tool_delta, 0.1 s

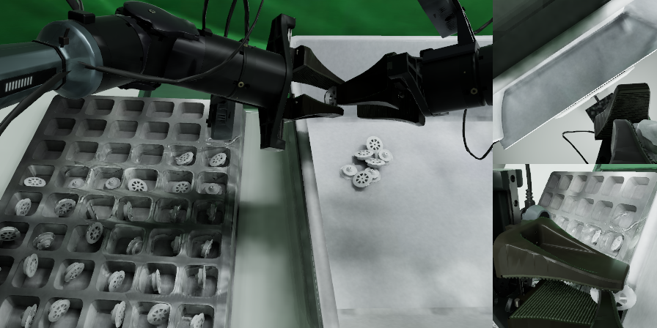R 131 330 391, -79 53 33, 62 69 37, 47. L 98 325 389, 89 43 18, 9 -54 84, 25. Camera 509, 1 75 66, 100 -1 0

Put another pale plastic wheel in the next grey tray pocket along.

R507525485488495503501 L520500457501509493478
